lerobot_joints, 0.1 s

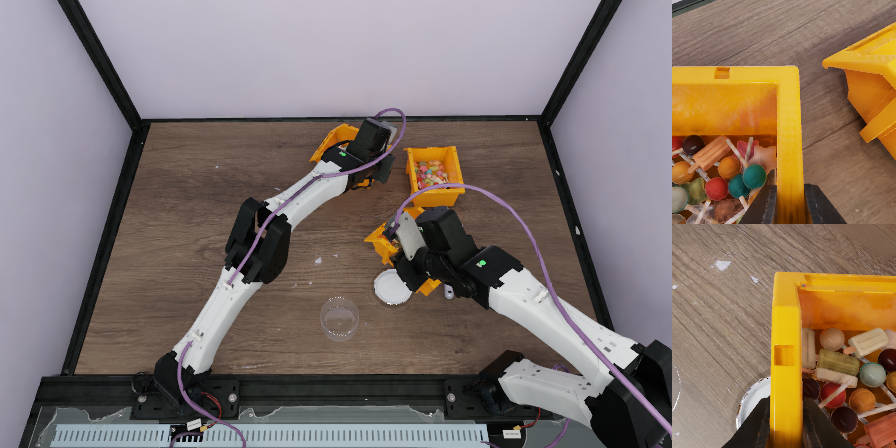R joints 35 62 44 -31 -5 -8, 240 -111 145, 47 45 -76, 70 -71 2, 9. L joints -39 151 137 -28 -6 -7, 547 -100 75, 64 -36 -68, -48 -87 1, 10. Camera -169 5 945, 52 0 -85, 0 -100 -1
{"right_j1.pos": 35.4, "right_j2.pos": 61.6, "right_j3.pos": 44.1, "right_j4.pos": -30.7, "right_j5.pos": -5.4, "right_j6.pos": -7.5, "right_grip.pos": 11, "left_j1.pos": -38.7, "left_j2.pos": 151.3, "left_j3.pos": 136.7, "left_j4.pos": -28.0, "left_j5.pos": -6.5, "left_j6.pos": -6.9, "left_grip.pos": 12}

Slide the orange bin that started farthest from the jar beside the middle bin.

{"right_j1.pos": 35.4, "right_j2.pos": 61.6, "right_j3.pos": 44.1, "right_j4.pos": -30.7, "right_j5.pos": -5.4, "right_j6.pos": -7.5, "right_grip.pos": 0, "left_j1.pos": -38.9, "left_j2.pos": 152.2, "left_j3.pos": 137.0, "left_j4.pos": -25.0, "left_j5.pos": -8.1, "left_j6.pos": -6.8, "left_grip.pos": 0}
